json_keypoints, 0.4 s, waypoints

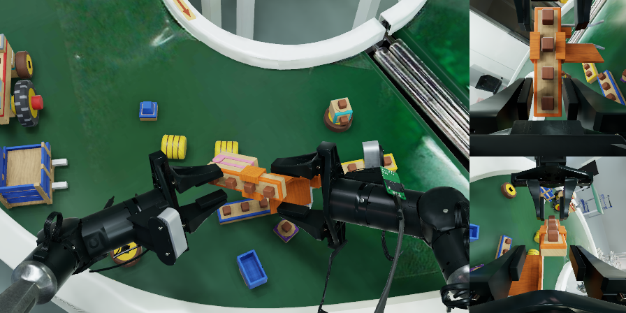R 359 27 199, 18 90 -41, 52 27 81, 60. L 356 113 184, 62 -77 -14, -51 -26 -82, 31. Camera 10 22 1019, 42 9 -90, 20 -98 0
{"right": {"points": [337.8, -80.2, 248.3, 338.3, 16.7, 167.0, 379.6, 38.0, 231.7]}, "left": {"points": [280.9, 204.8, 200.9, 343.0, 106.1, 162.9, 368.5, 119.0, 204.6]}}

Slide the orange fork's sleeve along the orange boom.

{"right": {"points": [341.3, -79.0, 251.2, 345.8, 18.8, 172.1, 383.9, 38.3, 234.6]}, "left": {"points": [281.4, 204.7, 201.3, 351.0, 109.7, 176.0, 361.2, 114.9, 192.5]}}
